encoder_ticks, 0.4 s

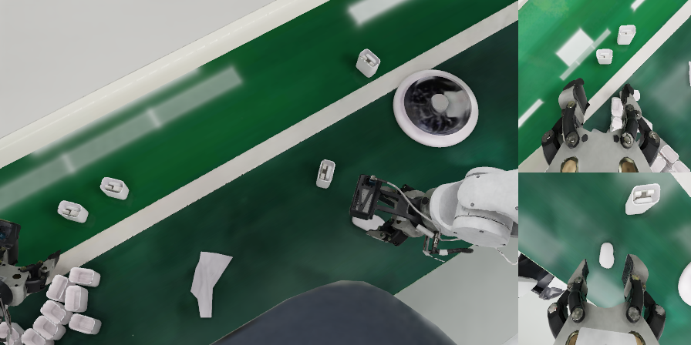R joints -93 10 49 -122 -25 1 13, 270 -327 66, 38 33 -87, 65 -76 0, 63. L joints 33 -35 -17 -85 27 -15 -24, 515 224 111, 50 -50 -71, -71 -71 0, 61. Camera 176 -19 1035, 27 -16 -95, -51 -86 0
992,2162,2603,658,1764,2062,2193,63,2427,1655,1856,1075,2351,1880,1778,61

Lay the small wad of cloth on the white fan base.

981,2059,2623,735,1670,2006,2228,64,2427,1655,1856,1075,2351,1880,1778,62
